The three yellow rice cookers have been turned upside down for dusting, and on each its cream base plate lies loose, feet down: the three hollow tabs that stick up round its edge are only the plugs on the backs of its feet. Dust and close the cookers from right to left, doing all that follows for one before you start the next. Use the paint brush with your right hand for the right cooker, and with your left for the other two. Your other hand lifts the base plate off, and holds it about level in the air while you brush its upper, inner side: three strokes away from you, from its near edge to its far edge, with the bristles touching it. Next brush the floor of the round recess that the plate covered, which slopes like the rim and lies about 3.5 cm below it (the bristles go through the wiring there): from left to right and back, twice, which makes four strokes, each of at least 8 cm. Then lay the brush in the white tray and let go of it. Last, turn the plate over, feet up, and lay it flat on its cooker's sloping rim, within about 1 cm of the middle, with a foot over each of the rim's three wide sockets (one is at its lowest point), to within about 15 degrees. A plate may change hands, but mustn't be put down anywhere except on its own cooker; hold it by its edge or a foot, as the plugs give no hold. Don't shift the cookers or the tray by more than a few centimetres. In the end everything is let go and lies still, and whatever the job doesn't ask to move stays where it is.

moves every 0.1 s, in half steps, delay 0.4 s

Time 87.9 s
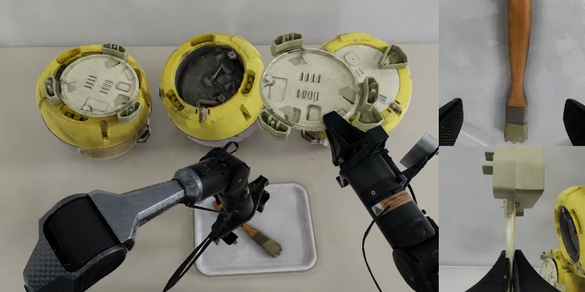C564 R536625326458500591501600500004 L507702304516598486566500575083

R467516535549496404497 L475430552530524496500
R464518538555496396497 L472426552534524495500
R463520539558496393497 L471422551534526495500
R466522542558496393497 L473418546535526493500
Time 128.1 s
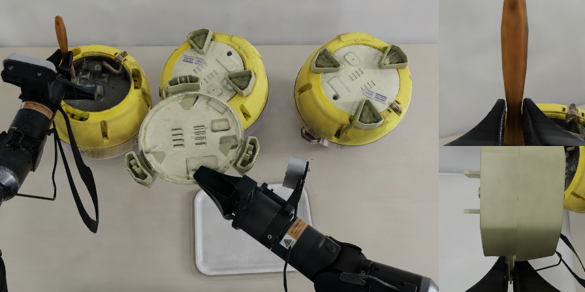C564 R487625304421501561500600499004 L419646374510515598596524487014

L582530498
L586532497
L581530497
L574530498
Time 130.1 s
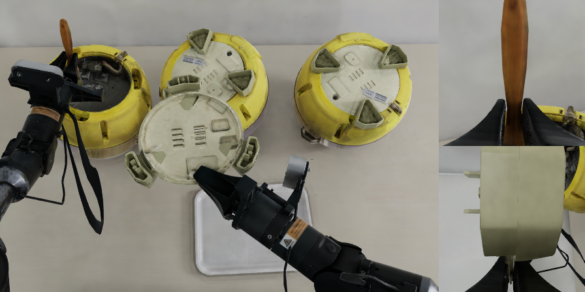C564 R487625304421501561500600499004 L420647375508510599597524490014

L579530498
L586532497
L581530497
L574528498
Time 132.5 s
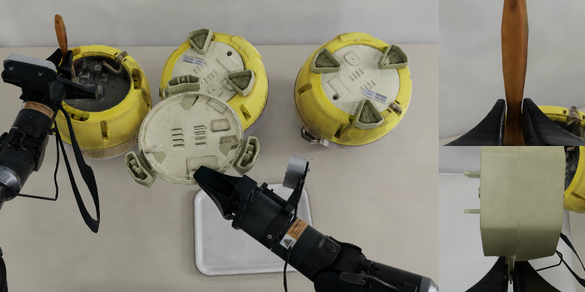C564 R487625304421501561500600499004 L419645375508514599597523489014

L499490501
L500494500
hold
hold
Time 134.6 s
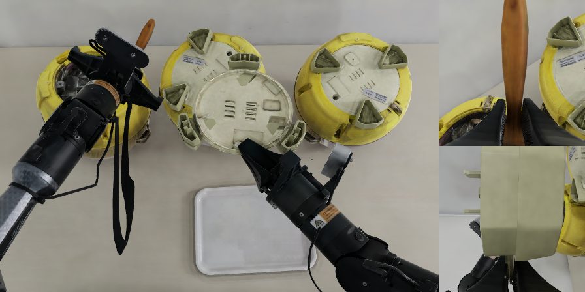C564 R505628316437500578498600499004 L457640362513553584582542461014

R563504533501526501497 L613616407441508499490
R559508529500524500497 L606622408445516512490
R553510526500522500497 L595628405452528522490
R551512523499520499497 L586630402454536528490
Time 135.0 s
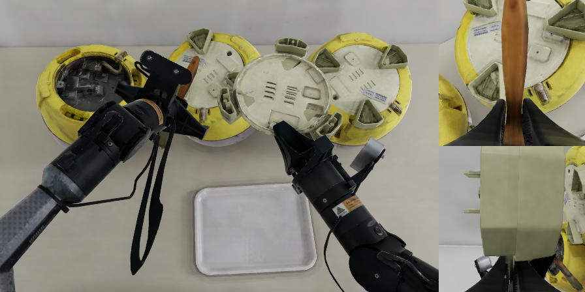C564 R518628324451498587497600501004 L477650345522575562587515452014

R548512520500518497497 L573632398459544532490
R545514520500518497497 L564632393463548533490
R541514516500516497497 L549630396466548533490
R537512515500516497497 L540626400468546531490
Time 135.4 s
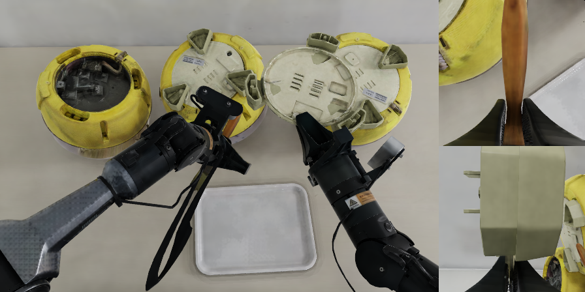C564 R527629328462499592497600500004 L495669330521591536581504442014

R528510512499512499497 L524612421476536524490
R521508510499510499497 L513598442483528517490
R513506507499506499497 L505582468490516510490
R508504506 L499574482494508506490
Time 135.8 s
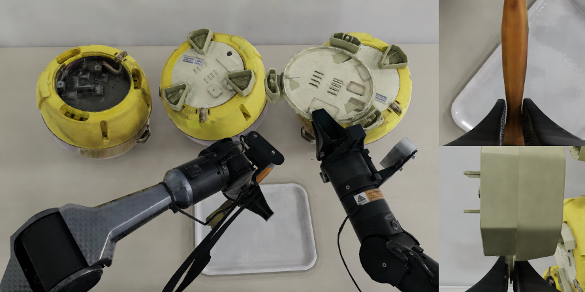C564 R534632331470500595498600500004 L505689314510599513563503423014

R507504504 L496564487496504504490
R504504504 L496556490
R503504503 L494540489
R503504503 L494526489
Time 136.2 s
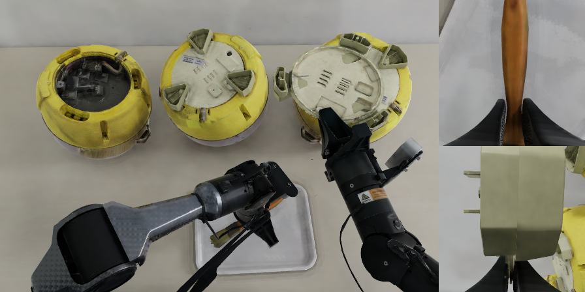C564 R537632332473500596498600499004 L508703306503600504552502415014

R503504503 L493518487
R503504503 L493516487
R501504501 L493516487
L493516487
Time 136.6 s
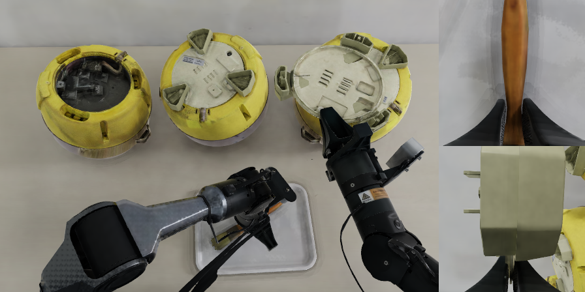C564 R537632332474500596499600500004 L508709306503600504552502414014

L493514490
L496510493
L500504497
hold
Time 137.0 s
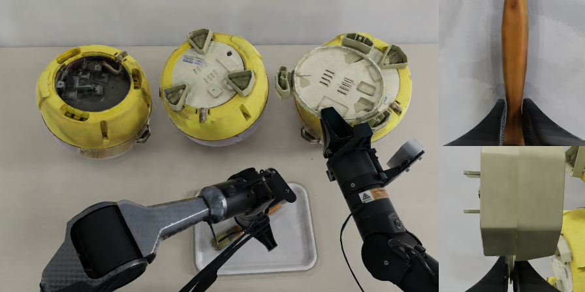C564 R537632332474500597499600499004 L508710306503600503551502414014

hold
hold
hold
L501498501500500500540
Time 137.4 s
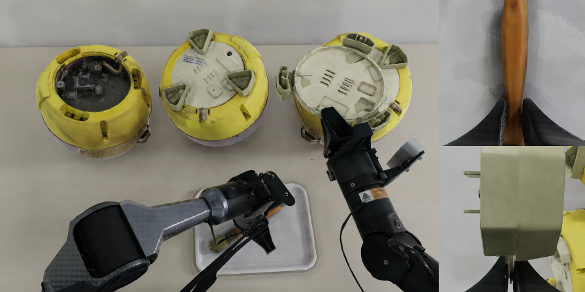C564 R538633332475500597499600499004 L507711304501600502551501414014

L500500500500500500540
L500500500500500500540
L500500500500500500540
L500498500500500500525
L500500500500500500510
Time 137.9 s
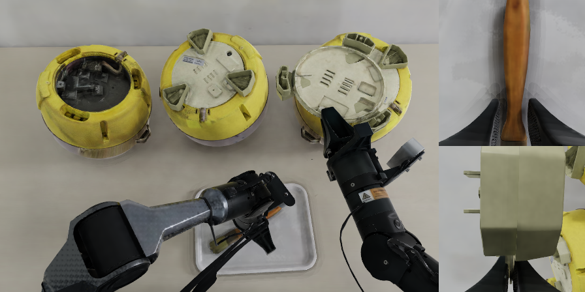C564 R538633332475500597499600499004 L507711304501600502551501414023

hold
hold
hold
L500480500
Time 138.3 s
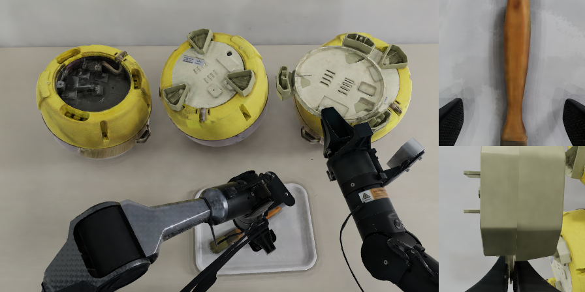C564 R538633332475500597499600499004 L507711304501600502551501414082

R499500501 L500462500
R499500501500500497497 L499434501
R500498503501500496497 L497414500
R497496506509500483497 L494416503501498496500
R493492507513500470497 L489426506503496494500
R489488511520498452497 L484434510503496492500
R484486515528498440497 L481434512506494489500
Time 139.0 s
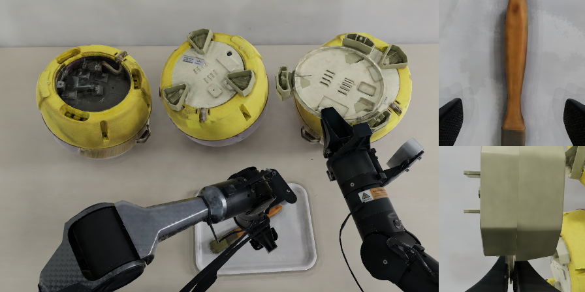C564 R538633332475501597500600499004 L507706305501600502550501414083

R476482521536496420497 L476426518507494485500
R470476524544496407497 L470422518509492483500
R464474529548496397497 L466418519510492482500
R463472533549496393497 L464416521513492482500
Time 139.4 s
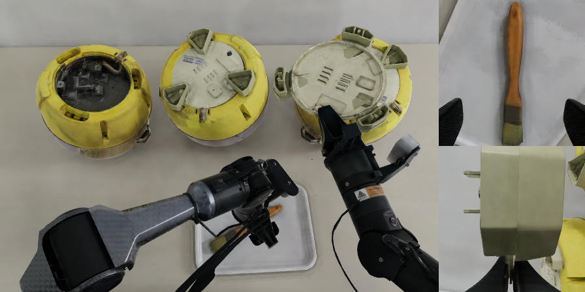C564 R536633334474499597517598506004 L507694305505600504551501414083

R466476539549496393497 L464410521516492479500
R467480543549496393497 L464406521517494478500
R472486549547498393497 L467398521522494476500
R478490555547498393497 L469392522523494475500
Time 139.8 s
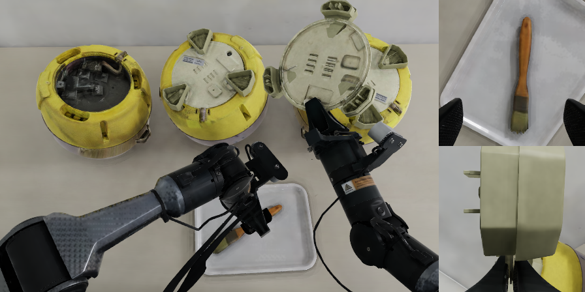C564 R531633338468494595563573526004 L504681308516598510554500416083

R487496558547498393497 L470388521524492473500
R492502561545498392497 L469386522526492475500
R491508556547494393497 L471388522527492473500
R491510551547492393497 L473390524529494472500
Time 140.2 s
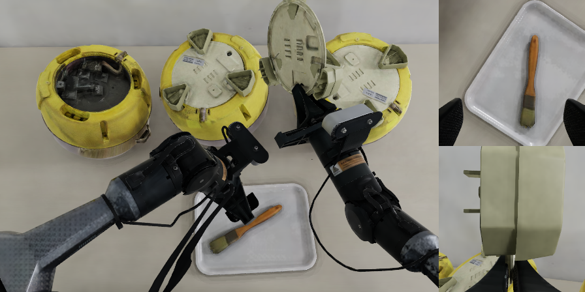C564 R526633344461493592589523540004 L499667311526595518556501417083

R477510534551484397497 L478404527526492472500
R464510518554476400497 L484416529524492473500
R444512491558464410497 L497436531520492472500
R425510469559456420497 L505450534516492473500
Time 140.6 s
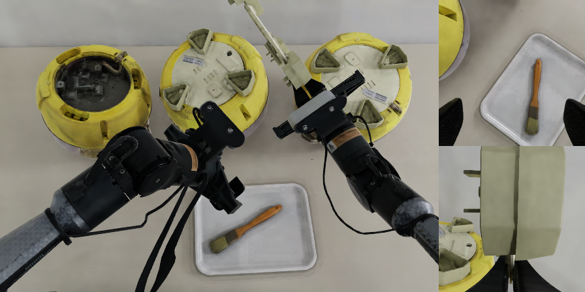C564 R524636355453497588577450539004 L494647313539586532560503420083

R421508451555452438497 L508468534512492475500
R423506441547454451497 L507484533507492479500
R436502443537460467497 L505494528504494485500
R446500447529466475497 L505498526504494487500
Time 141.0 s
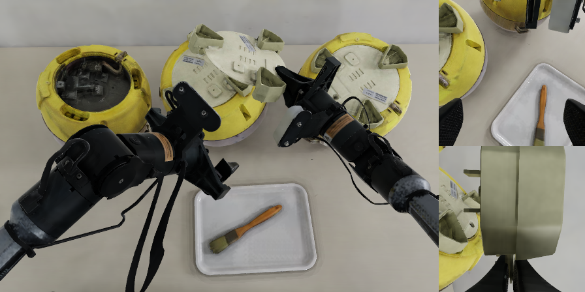C564 R518641357438503578529408527004 L493636318549575543563503423083

R467494466517478489497 L503500517503496492500
R482492484507490496497 L500502511501496496500
R493488496 L500502508
R496488501 L498502507
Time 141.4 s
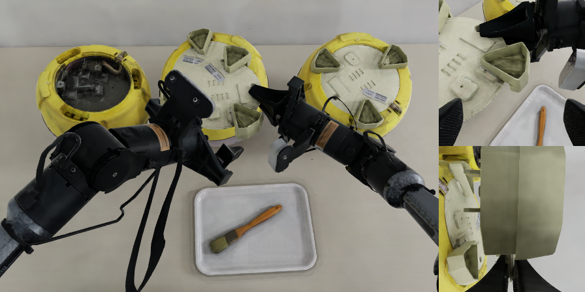C564 R507644348421506561497400505004 L494633322555568548566499425083

R497488503 L498502507
R497488503 L498502507
R499490501 L498502507
R500494503 L497502506
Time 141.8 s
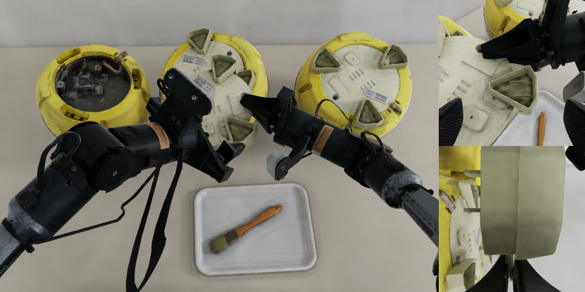C564 R504644345417506555492400499004 L495633323557567548566498425083

R501496501 L497502503
hold
hold
hold
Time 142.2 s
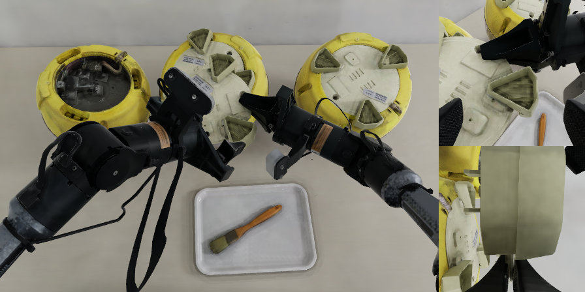C564 R504643345416506555492400499004 L495633324557566549567498425083

hold
hold
L510512510501502499500
L520522520
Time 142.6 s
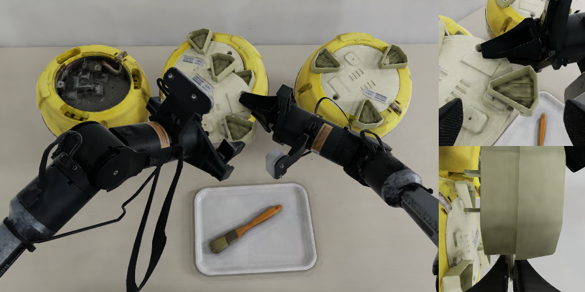C564 R504643345417506555493400500004 L495633324556566549567498426083

L527532527499504499500
L532534527
L529530522
L527522516
L518510507
L513502502
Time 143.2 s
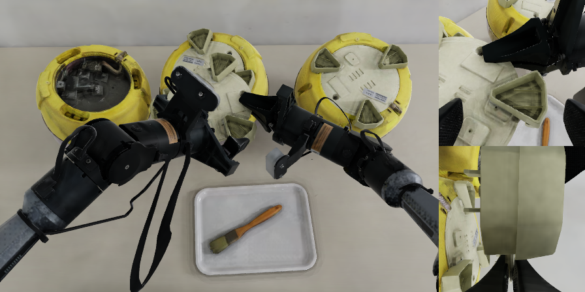C564 R504643345417506555493400499004 L497637327557566549567498426083

L507498499
L506498497
L506496497
L507496496
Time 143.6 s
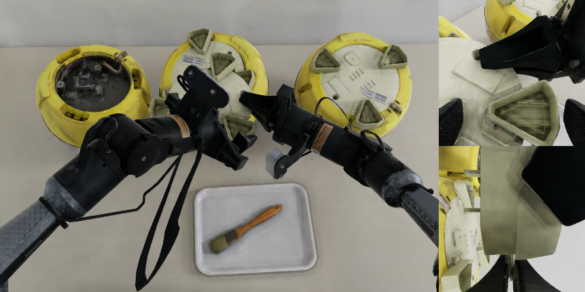C564 R504643345417506555493400499004 L500641331557567549567497426083

L504496496
L503498497
hold
hold
hold
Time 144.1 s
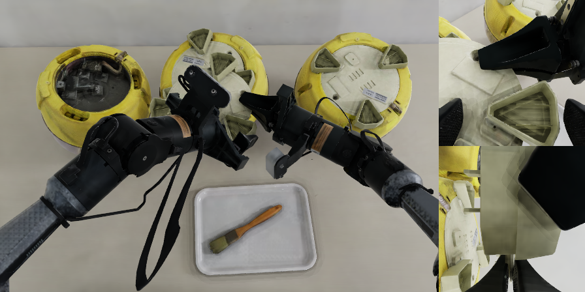C564 R504643345417506555493400499004 L501641331557567548567497426083

hold
L501498499501500499460
L501498499501500499460
L500500500500500500460
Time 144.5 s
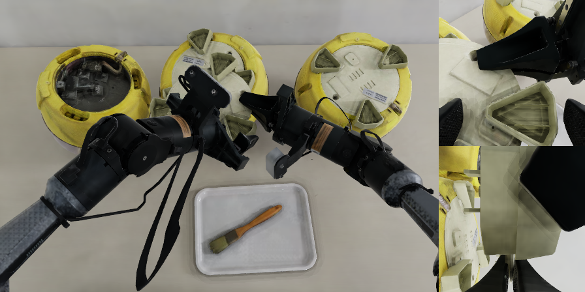C564 R504643345417506555493400499004 L501641330557566548566497425083

L499500499500500500460
L497502500500500500460
L497502500500500500460
L497502500500500500460
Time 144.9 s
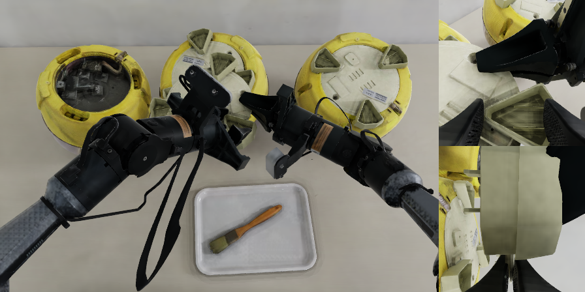C564 R504643345417506555493400499004 L501641330558566548566497425047

hold
hold
hold
hold
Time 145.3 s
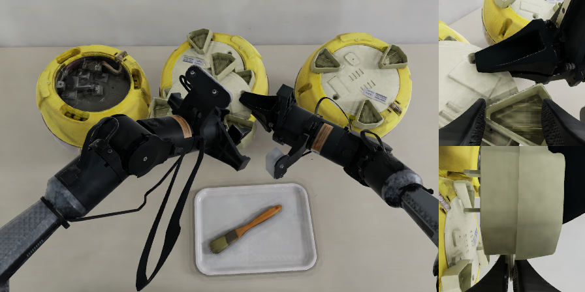C564 R504643345417506555493400499004 L501641330558566548566497425046

R500500500500498503522
R500500500500498503522
R500500500500500500514
R501504501 L501494501
R501506504 L501494501
R503506503 L501494501
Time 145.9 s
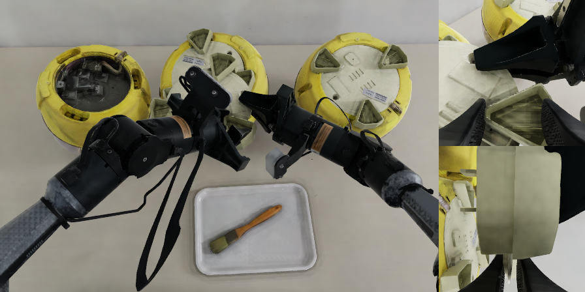C564 R503643345416505555493400499017 L501642330558566548566497425046

R517506492 L500492503
R533506482 L500492503
R543506472 L499494504501498501490
R543504467 L497496506
R526502475 L479508518497488506490
R512504483 L463518531496482510490
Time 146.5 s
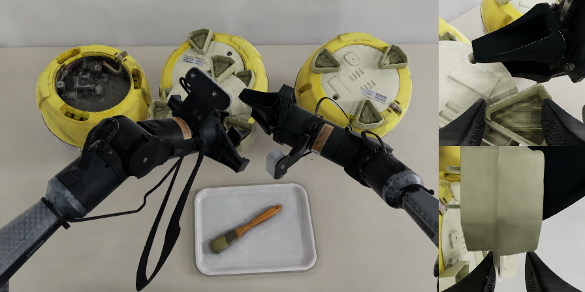C564 R504642344416505555494400499024 L501642330558566548566496425046

R503504492 L439530549493470515490
R502506493 L420536564493462518490
R502506493 L393536585494448523490
R500504494 L374530600497438525490
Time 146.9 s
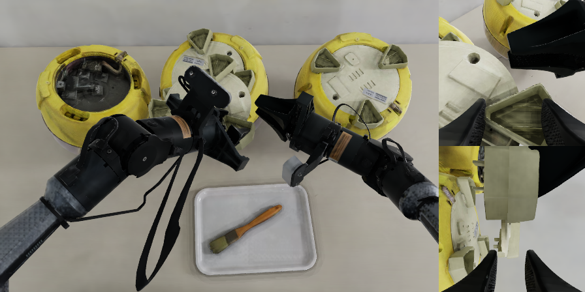C564 R511642341417505556494400499024 L500641331556567549568497426046

R500504494 L366514614504432524490
R500502497 L364500621511430523490
L368502620512428519490
L371512620514426517490
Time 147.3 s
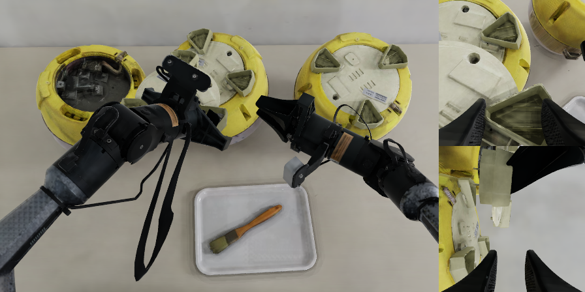C564 R511642340417505555494400499024 L487646341537573557582502443046

L386530600510432513490
L397544581506440511490
L419544557504452507490
L432540542503460506490
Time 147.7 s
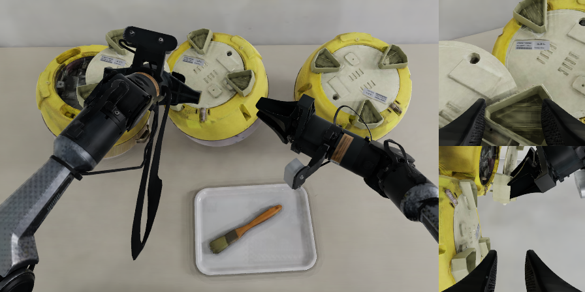C564 R511642340416505555493400499024 L466647361504573569597514480046

L457524525503474506490
L473510512501486504490
L486502505501494504490
L489500503
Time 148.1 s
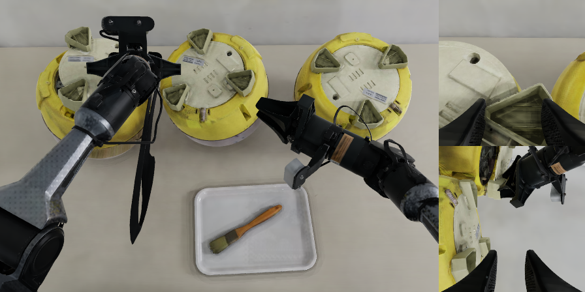C564 R511642340416505555493400499024 L451653374478570568598519511046

L489500503
L489500503
L490502501
L493502501
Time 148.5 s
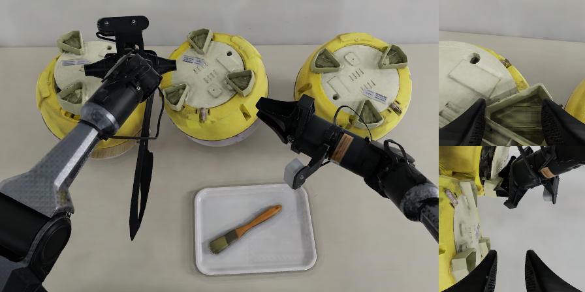C564 R511642340416505555493400499024 L448656376473570567596520518046

hold
hold
hold
hold
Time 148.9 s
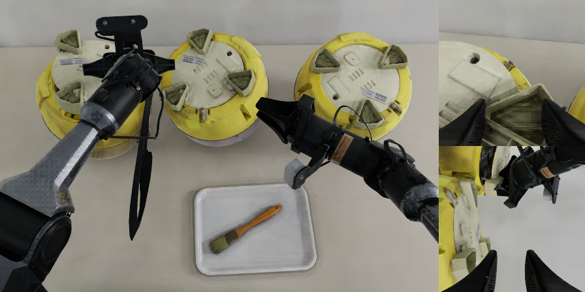C564 R511642340416505555493400499024 L447655376472569567596521519046

hold
L497514500
L496530501500498500490
L494540500
L496544501499498501490
L497538500
L499532499
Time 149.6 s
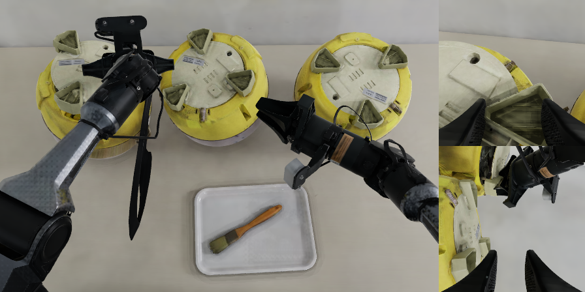C564 R511642340416505555493400499024 L446656376471569567596521520046

L500522500
L503514500
L503508500
L501508499
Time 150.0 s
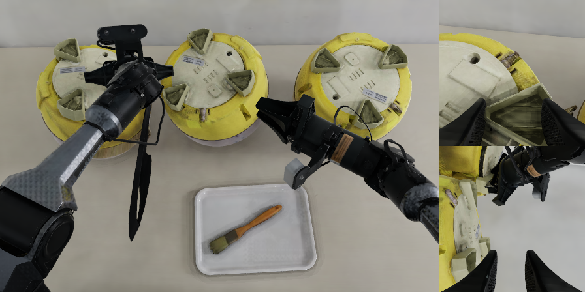C564 R511642340416505555493400499024 L445662376469569566595522522046

L501508499
L503508497
L501506499
hold
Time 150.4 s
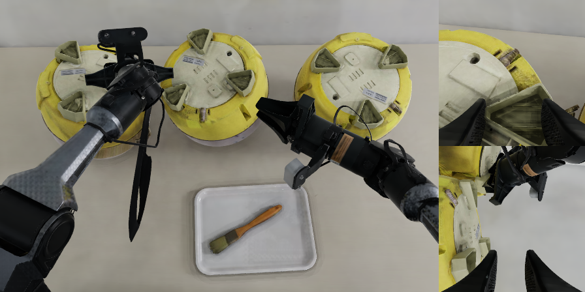C564 R511642340416505555493400499024 L445663376469568566595522522046

hold
hold
hold
L500498500500500500517
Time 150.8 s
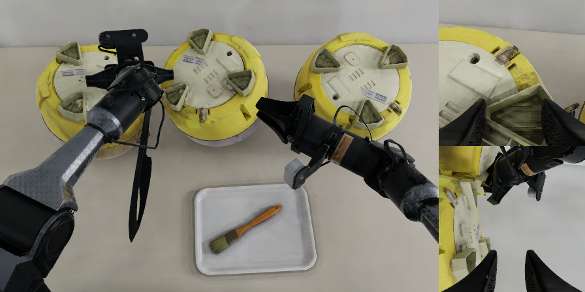C564 R511642340416505555493400499024 L445664376469569566595522522046

L500498500500500500517
L500498500500500500514
hold
hold
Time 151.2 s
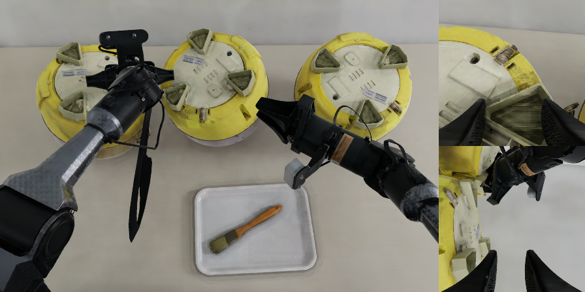C564 R511642340416505555493400499024 L445664376469569566595522521046

hold
hold
L507484493
L511470486
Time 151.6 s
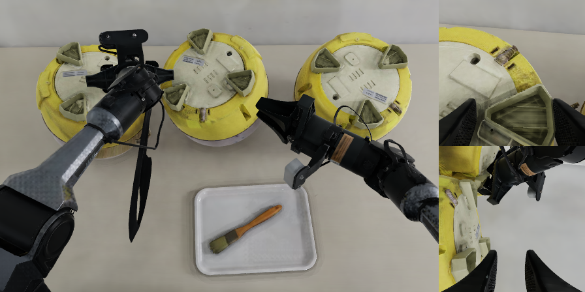C564 R511642340416505555493400499024 L445664376469569566595522521061

L517448475
L523432466
L527424459
L530422457500502497500
L526432458
L525444462
L517468475
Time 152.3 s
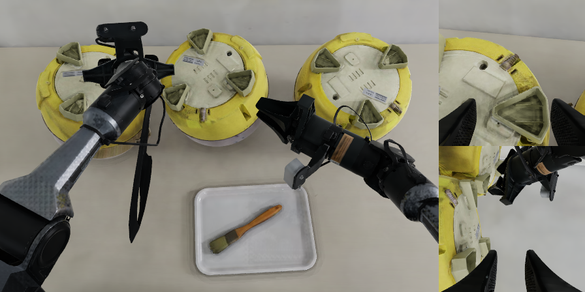C564 R511642340416505555493400499024 L446657374469568567595522522061

L510488485
L507500490
L507502493
L507502493
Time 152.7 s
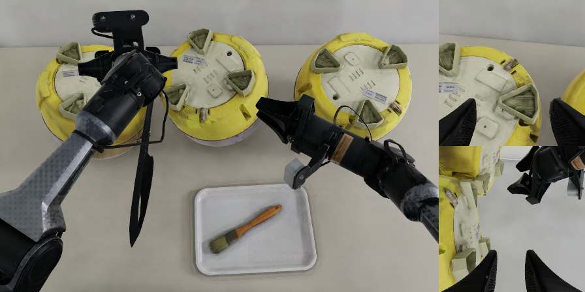C564 R511642340416505555493400499024 L450644368469567568595522521061

L509502494
L507500496
L503500497
hold
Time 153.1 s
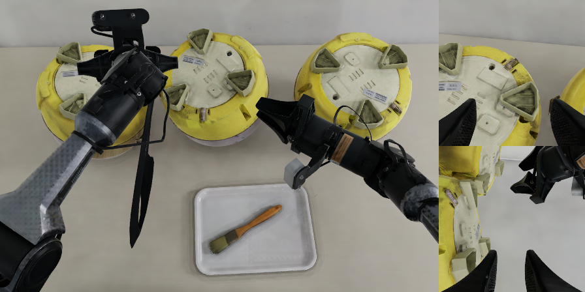C564 R511642340416505555493400499024 L450643367469567567595522521061

hold
hold
hold
hold
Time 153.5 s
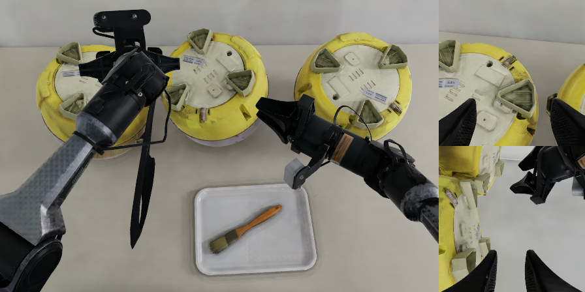C564 R511642340416505555493400499024 L451643366470568567595522521061

hold
hold
hold
hold
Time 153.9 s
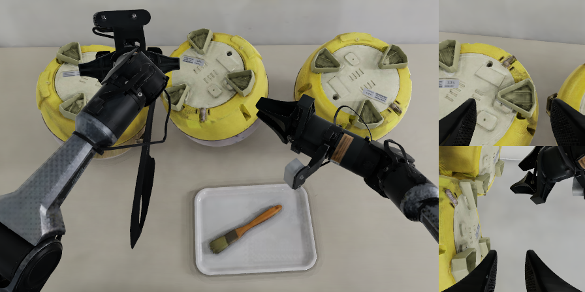C564 R511642340416505555493400499024 L451643366470568567595522521061

hold
hold
hold
hold
